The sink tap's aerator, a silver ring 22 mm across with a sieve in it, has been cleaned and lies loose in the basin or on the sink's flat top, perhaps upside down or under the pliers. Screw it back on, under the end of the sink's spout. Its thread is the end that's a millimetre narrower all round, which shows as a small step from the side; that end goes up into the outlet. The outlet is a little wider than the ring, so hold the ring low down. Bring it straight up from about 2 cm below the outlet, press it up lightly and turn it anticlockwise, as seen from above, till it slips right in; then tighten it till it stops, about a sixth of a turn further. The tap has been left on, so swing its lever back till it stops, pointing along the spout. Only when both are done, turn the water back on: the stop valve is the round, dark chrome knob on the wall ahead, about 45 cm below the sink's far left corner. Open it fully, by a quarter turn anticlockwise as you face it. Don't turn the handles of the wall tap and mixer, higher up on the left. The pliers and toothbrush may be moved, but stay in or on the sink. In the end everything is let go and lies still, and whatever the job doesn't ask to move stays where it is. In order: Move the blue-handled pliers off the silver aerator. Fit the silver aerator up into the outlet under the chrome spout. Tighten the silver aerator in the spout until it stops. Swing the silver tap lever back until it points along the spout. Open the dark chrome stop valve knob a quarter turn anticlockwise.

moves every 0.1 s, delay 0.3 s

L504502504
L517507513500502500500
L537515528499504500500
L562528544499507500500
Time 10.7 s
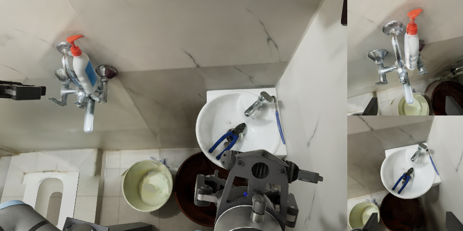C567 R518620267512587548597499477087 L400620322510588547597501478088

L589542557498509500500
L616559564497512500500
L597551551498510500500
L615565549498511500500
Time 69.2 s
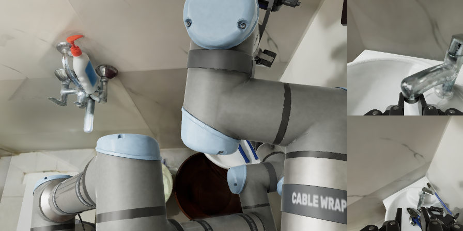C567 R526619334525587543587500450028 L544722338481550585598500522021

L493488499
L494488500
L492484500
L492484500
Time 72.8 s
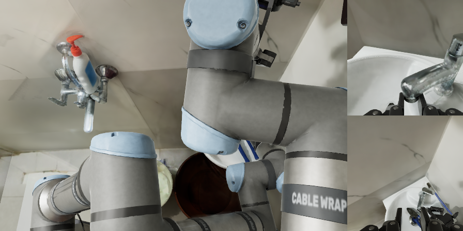C567 R526619334525587543587500450028 L544721337483555582598498522021

L501466503503501501490
L502466504504501500490
L502466504504501500490
L502466504504501500518
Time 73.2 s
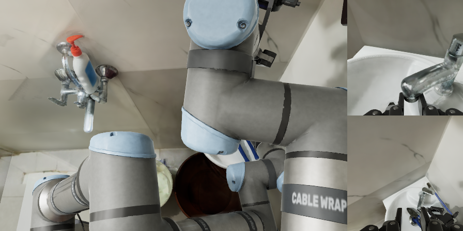C567 R526619334525587543587500450028 L544721337483555581598499522021

L500500500500500500518
L500500500500500500518
L499499499500500500518
L497499498499500501511
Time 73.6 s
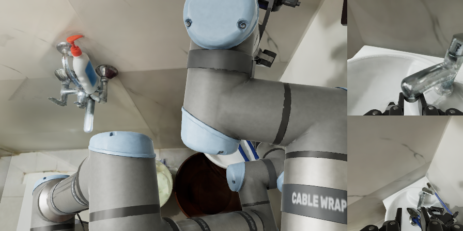C567 R526619334525587543587500450028 L544721337483556581598499522021

L497499499
L497500499
L497502500
L497503500
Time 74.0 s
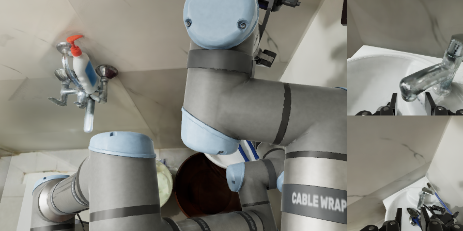C567 R526619334525587543587500450028 L545721337483556581598498522039

L497504500
L497504500
L498503500
L499503500
L499502500
L500502501
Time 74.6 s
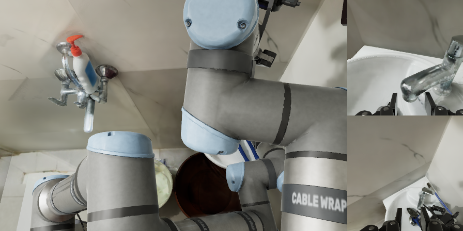C567 R526619334525587543587500450028 L545720337483556581598498522039

hold
hold
hold
hold
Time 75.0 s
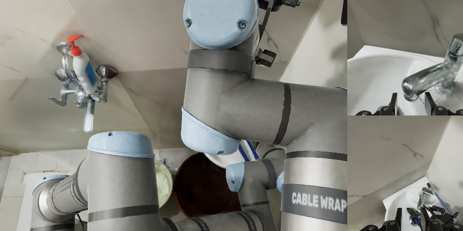C567 R526619334525587543587500450028 L544721337483556581598499521039

hold
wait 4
L499501500502506501500
L499503501503511501500
L498504502504516502500
